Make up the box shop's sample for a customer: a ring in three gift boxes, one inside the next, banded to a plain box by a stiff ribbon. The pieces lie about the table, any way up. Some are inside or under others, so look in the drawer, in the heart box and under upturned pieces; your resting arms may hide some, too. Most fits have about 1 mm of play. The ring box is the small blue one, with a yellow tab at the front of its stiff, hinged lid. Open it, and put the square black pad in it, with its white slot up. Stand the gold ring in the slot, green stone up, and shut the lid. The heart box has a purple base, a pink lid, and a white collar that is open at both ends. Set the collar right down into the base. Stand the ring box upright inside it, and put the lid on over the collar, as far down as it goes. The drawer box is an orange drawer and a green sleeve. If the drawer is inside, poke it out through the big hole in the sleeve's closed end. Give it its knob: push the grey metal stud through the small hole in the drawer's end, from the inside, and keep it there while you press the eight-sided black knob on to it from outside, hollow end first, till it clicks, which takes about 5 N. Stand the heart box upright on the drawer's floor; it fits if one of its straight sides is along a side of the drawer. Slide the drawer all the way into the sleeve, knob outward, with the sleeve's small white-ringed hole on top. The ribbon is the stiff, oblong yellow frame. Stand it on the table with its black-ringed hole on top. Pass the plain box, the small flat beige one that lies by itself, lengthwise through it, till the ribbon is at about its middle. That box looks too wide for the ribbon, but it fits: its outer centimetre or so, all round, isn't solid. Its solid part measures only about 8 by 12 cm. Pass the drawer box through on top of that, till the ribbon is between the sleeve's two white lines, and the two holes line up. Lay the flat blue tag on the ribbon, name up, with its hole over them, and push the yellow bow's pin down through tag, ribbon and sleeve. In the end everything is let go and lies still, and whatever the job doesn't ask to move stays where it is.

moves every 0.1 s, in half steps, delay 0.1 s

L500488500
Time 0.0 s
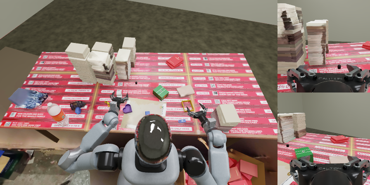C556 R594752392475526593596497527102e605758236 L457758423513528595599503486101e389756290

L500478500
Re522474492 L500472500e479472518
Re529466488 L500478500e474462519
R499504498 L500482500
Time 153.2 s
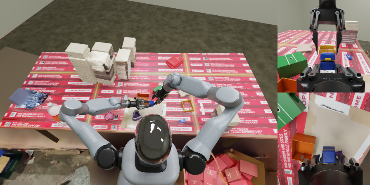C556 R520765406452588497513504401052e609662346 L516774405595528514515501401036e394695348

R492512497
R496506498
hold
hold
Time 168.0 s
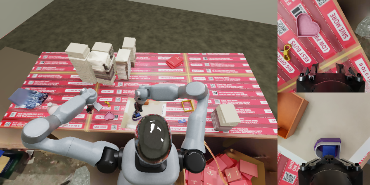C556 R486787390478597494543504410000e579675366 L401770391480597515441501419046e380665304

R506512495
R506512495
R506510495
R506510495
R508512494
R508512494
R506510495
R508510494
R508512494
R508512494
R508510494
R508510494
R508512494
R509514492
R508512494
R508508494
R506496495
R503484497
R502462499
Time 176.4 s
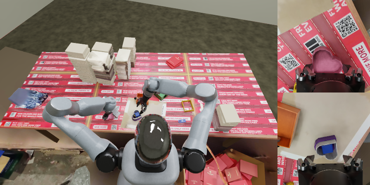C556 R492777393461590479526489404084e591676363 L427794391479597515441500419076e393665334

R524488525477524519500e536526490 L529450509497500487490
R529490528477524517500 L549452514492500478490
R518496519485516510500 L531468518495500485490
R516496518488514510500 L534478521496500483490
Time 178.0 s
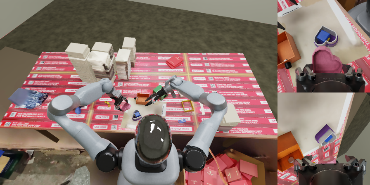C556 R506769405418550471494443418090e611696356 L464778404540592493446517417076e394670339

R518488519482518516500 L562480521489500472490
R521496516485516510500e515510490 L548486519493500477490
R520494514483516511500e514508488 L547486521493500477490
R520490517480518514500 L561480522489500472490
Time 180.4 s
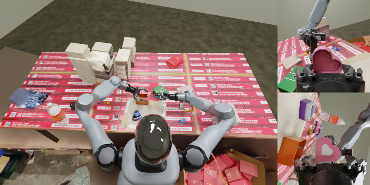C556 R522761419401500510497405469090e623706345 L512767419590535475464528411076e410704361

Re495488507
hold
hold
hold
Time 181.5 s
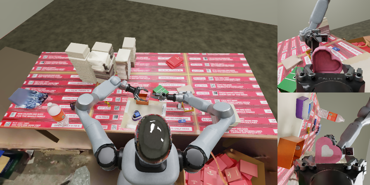C556 R517761419401499511497405470090e622705347 L512767419590535475464528411076e410704361

R483498501e486488514
R484500500
R486500502
R484502500
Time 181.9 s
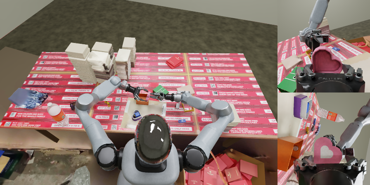C556 R514761420401499511497405470090e620704349 L512767419590535475464528411076e410704361

R486500502
R491498502
R497500500
hold
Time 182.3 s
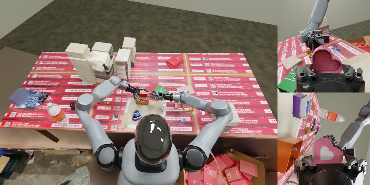C556 R512761420401499511497405470090e619704350 L512767419590535475464528411076e410704361

hold
hold
R501500502500500500460
R501500502500500500460
R501500502500500500460
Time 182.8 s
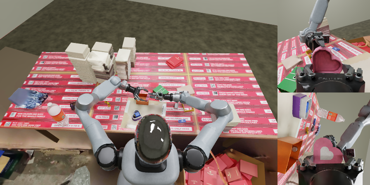C556 R512761420401499511497405470079e619704350 L512767419590535475464528411076e410704361

R500498500498500501460
R500500500498500501460
R500500500500500500460
hold
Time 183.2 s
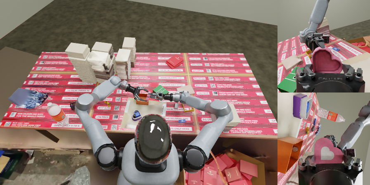C556 R512761420401499511497405470076e619704350 L512767419590535475464527411076e410704361

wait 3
L500500500500500500514
L500500500500500500512
L500500500500500500510
hold
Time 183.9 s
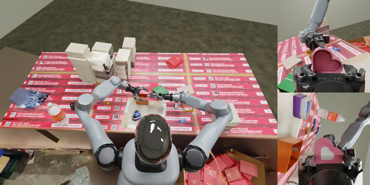C556 R512761420401499511497405470076e619704350 L512767419590535475464528411087e410704361

hold
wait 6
L485494505
L471488506
L448482513505498503500
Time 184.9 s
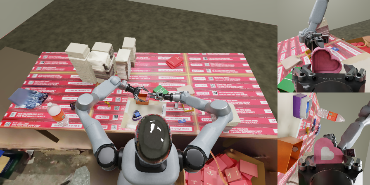C556 R512761420401499511497405470076e619704350 L511766419590535474464527411087e409703361

L434478515508498506500
L445482510508498506500
R499502498496502498490 L446496501514498514500
R496504495492504494490 L438504495522498523500e451468458
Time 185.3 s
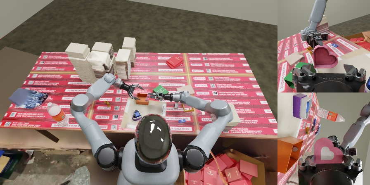C556 R512761420401500511497404471076e619704349 L499763421588541478463531412087e404699357

R494508487484510487490e517464486 L431500493526498525500e445464447
R490510482476512484490 L437500488526498525500
R487510472472512479490 L439502487528498526500
R485512473472514479490 L437504485528498526500
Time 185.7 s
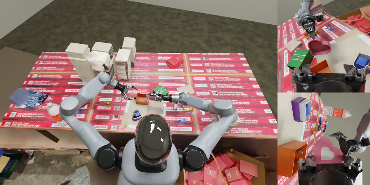C556 R510764418403512519485402485076e622697347 L484763421579561490458540418087e394692347

R485508470470514481490 L437504485526498525500
R483512470470512481490 L439504484526498525500
R484510472472512479490 L437504485526498528500
R485510473473514478490 L439504484526498528500
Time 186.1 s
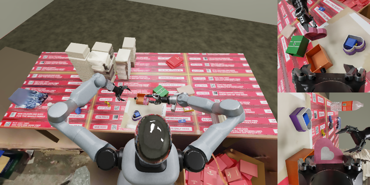C556 R508767413409534525468406512076e625687342 L468763419562578508450547427087e384687333

R485510473472514479490 L440504485526498525500
R485512473472514479490 L440506485526498525500
R484514475473512478490 L440506485526498525500
R484512475472512479490 L443504485526500525500
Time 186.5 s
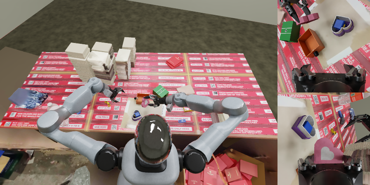C556 R506770409418551526458415533076e623680342 L456763418548585523443550435087e379686322

R485512476472514479490 L458504488518500519500
R485514476473514478490 L474502491513500512500
R485512476473512478490 L488500495508500506500
R483510477473512478490 L499500496
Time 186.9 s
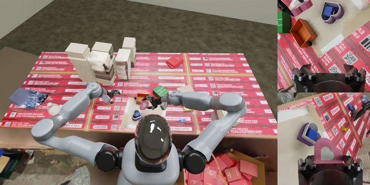C556 R504773404430568521451432554076e617672344 L448763416537586534437550441087e375689314

R484510482473514478490
R486510483473514478490
R486512486473514478490
R486510486473514478490
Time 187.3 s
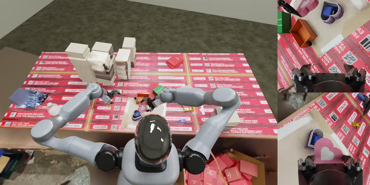C556 R501776399444582512448454572076e607665349 L448763416537586535437551441087e375689313

R486510486473516478490
R485510489473516478490
R485512489475514480490
R487514490476514481490
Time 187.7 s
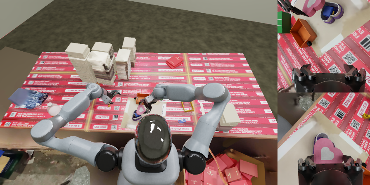C556 R498778393460592497452482586077e595662355 L448763416537586535437551441087e375689313

R492510497485508489490
R494512502493504495490
R498516501493504495490
R497518497493504495490
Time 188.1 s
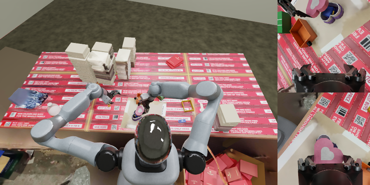C556 R497780392465593491455491589077e589663358 L448763416537586535437551441087e375689313

R499516498496504495490e499522511
R500516500e506526510
R497514500
R500512503
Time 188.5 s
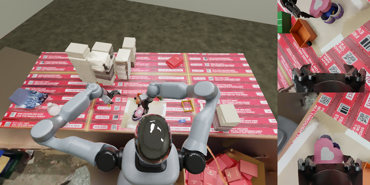C556 R497783391467594489456495590077e588666360 L448763416537586535437551441087e375689313

R501508504
R501504504
R501502504
R501502504
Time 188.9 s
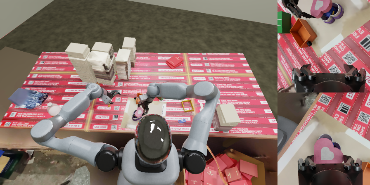C556 R497784392467594489457495590077e588667361 L448763416537586535437551441087e375689313

R501502504
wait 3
R489500496
R478500490
R469500485498498501490
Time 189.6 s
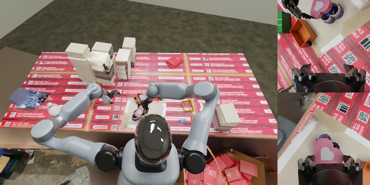C556 R496785392467594490457495590077e587667361 L448763416537586535437551441087e375689313

R470500483e495516510
R481500490e504518507
R490500495
R499502498
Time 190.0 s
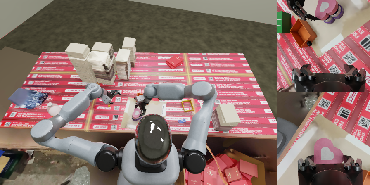C556 R491785390467594489456495590077e586669363 L448763416537586535437551441087e375689313

R500506500
R500508500
R500508500e511518504
R500508500e511520504
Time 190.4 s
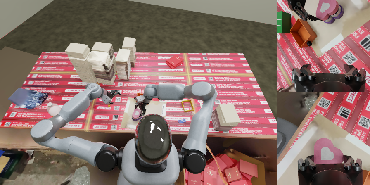C556 R491786390467594489456495590077e586671363 L448763416537586535437551441087e375689313

R494504500
R488502502
R491502502
R493504498
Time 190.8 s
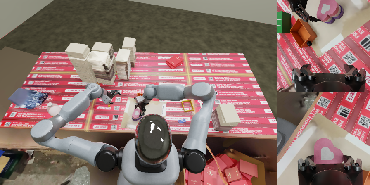C556 R490787390467594489457495590077e586673364 L448763416537586535437551441087e375689313

R494504500
R494504500
R496506501e505516503
R497508500e508520503
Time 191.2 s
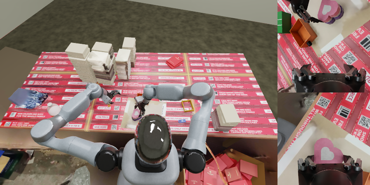C556 R490788390467594489456495590077e586674364 L448763416537586535437551441087e375689313

R497504497
hold
hold
hold
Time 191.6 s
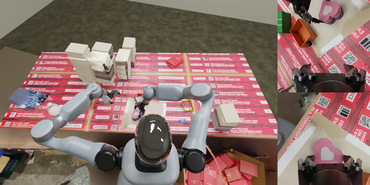C556 R489789390467594489456495590077e586676365 L448763416537586535437551441087e375689313

hold
R500506500496500495490
R502512499495500488490
R500516500494500484490
R500512500495500488490
R500506503
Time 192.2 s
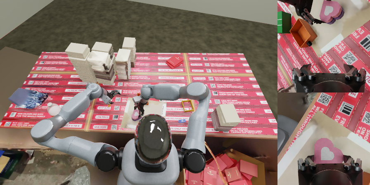C556 R489791390474595486456502590077e581676366 L448763416537586535437551441087e375689313

R501504502
R501504502
R501504502
R503504500
R503504500
R503504500
R503504500
R503504500
R501504502
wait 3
R503504500502500499516
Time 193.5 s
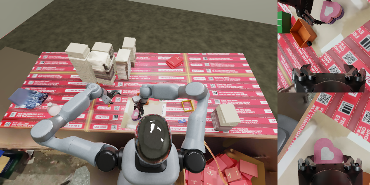C556 R489791390475596485456502590077e580676367 L448763416537586535437551441087e375689313

R503504500502500499516
R502502499500498500514
R496498498498498501505
hold
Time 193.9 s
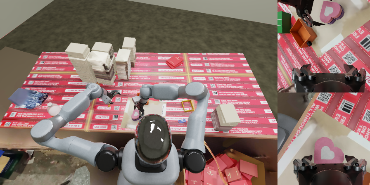C556 R490791390475596486456502590091e580676367 L448763416537586535437551441087e375689313

hold
hold
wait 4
R501488502 L511506491498502504511
R504478502 L521512485497504508511
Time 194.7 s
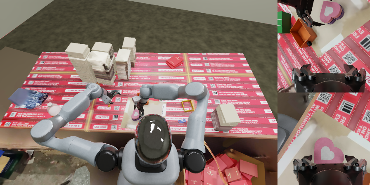C556 R490791390475596485456503590091e580676367 L448763416536586535437550441088e375689314

R516466507502502499500 L541522471493510514508
R529462507 L551528462491512518500
R531466508503502497500 L552530459491512518500
R545480506503504495500 L550530460493512519500
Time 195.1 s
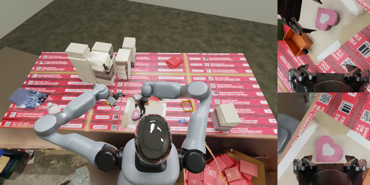C556 R493785391476596486457503590091e582672365 L456767411529591530429542443098e378685320

R562492505502506490500 L552534459491512521500
R573496506502506490500 L556534455491514521500
R573498506502506490500 L555534456491514521500e554458570
R576500506502506490500 L556532455490514519500e565456573
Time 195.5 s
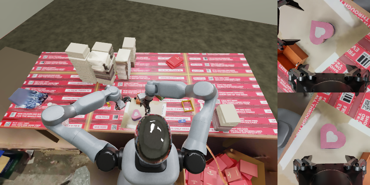C556 R504783392481597488460503591091e588668361 L467773403518596523420528447098e386680332

R576502506504506489500 L554528459491512521500
R578502505504508489500 L550530460491512521500
R578502505504508489500 L553532457491514521500
R578502505502506490500e513468476 L550530460493512519500
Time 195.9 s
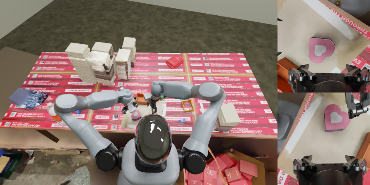C556 R519784393488599491464504593091e594665357 L479779395506599516413513453098e399673346

R576500503501506489500e509464477 L541522471493510514500
R580500508502508487500 L527516479495506510500
R576500506504508489500 L522512486497504508500
R578502505504506489500 L515508490497504505500e533492517
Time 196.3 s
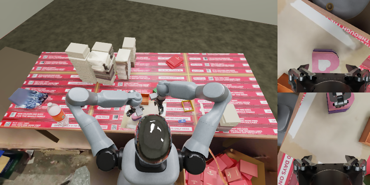C556 R534784395495600493469505595091e597660353 L486783390497599512409502458098e411671355

R576502503504506489500 L505504496e515492505
R576502503502508490500e509474477
R575500505502508490500e505474478
R577500508504506489500
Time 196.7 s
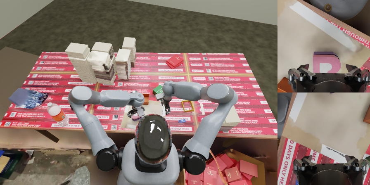C556 R549784395502600495474505596091e601657349 L487784389496599511409501459098e414670357

R576502506504506489500
R578502505502508490500
R578500505502508490500
R576500503504508489500e506482482
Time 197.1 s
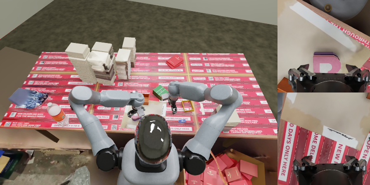C556 R564785397509600497478505597091e603654345 L487784389496599511409501459098e414670357

R575500505504506489500e500482484
R575500505504506489500
R576502506502506490500
R573502506502508490500
